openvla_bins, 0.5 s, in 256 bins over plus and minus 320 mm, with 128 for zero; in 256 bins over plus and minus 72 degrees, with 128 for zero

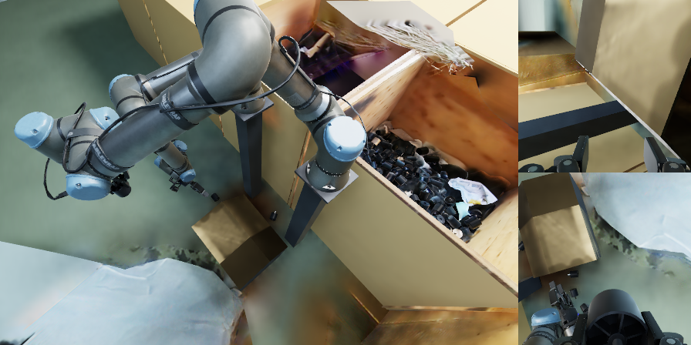R -464 49 790, 8 50 86, -90 42 -15, 47. L -295 126 1328, 73 65 21, -36 12 92, 50. Camera 1674, 0 -49 -87

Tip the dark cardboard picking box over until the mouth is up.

128 128 128 128 128 128 20 128 141 149 119 144 118 147
